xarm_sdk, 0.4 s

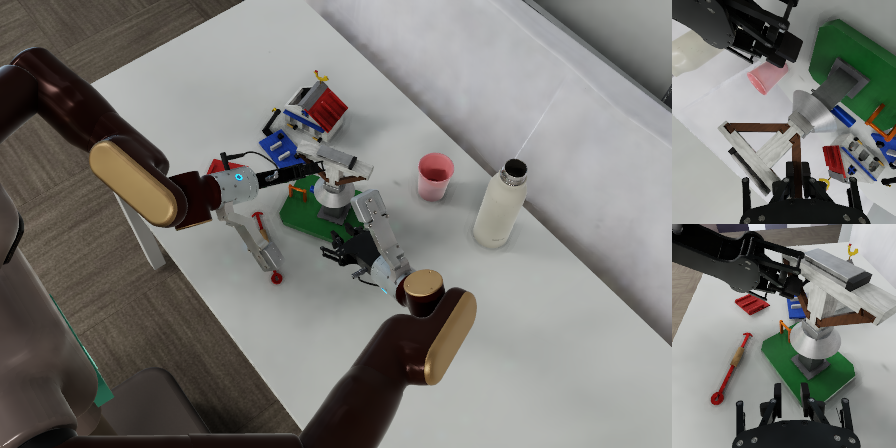R 531 -42 100, 5 87 -48, 100 -7 -2, 22. L 541 67 162, 89 -1 -46, -37 60 -71, 9. Camera 154 -519 1218, 30 39 -87, 80 -60 0
right.set_servo_cartesian([531.1, -42.2, 100.0, -177.9, -61.0, 84.3])
right.set_gripper_position(280)
left.set_servo_cartesian([541.0, 67.1, 162.4, -123.1, 32.1, -109.6])
left.set_gripper_position(121)

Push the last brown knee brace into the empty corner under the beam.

right.set_servo_cartesian([531.3, -42.1, 100.0, -177.8, -61.0, 84.2])
right.set_gripper_position(297)
left.set_servo_cartesian([545.0, 70.6, 161.8, -123.5, 32.0, -109.6])
left.set_gripper_position(0)
